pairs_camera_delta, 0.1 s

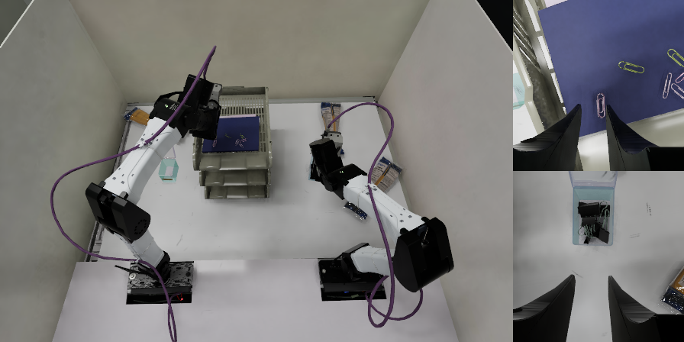R 220 -2 955, 12 -27 95, 99 12 -9, 29. L -141 -117 877, 17 -11 98, 97 21 -14, 22. Camera 968, -1 -50 -86

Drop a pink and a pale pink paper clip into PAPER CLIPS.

R: position x=+0 y=+0 z=+0 rotation rx=+0.0 ry=+0.0 rz=-0.1 grip=-1 | L: position x=+5 y=+8 z=+6 rotation rx=-1.0 ry=+0.1 rz=+1.2 grip=-1
